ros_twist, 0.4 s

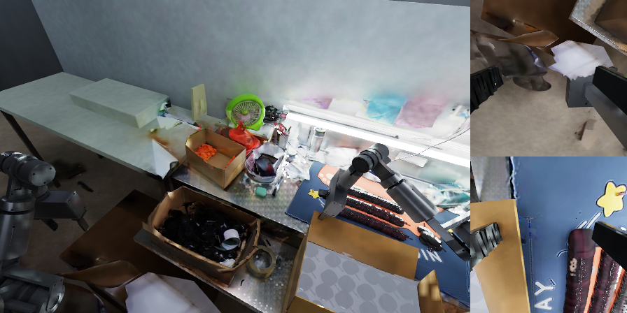R 623 -404 78, 17 6 -98, 89 -44 13, 96. L 483 526 146, 3 -2 -100, -2 -100 1, 96. Base. Camera 57 0 832, 76 -3 -65, -1 -100 3

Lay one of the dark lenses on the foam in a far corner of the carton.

right_twist: {linear: {x: 0.040, y: -0.071, z: -0.081}, angular: {x: -0.11, y: -0.07, z: 0.00}}
right_gripper: {position: 0.096}
left_twist: {linear: {x: 0.000, y: 0.000, z: 0.000}, angular: {x: 0.00, y: 0.00, z: 0.00}}
left_gripper: {position: 0.096}
cmd_vel: {linear: {x: 0.000, y: 0.000}, angular: {z: 0.000}}
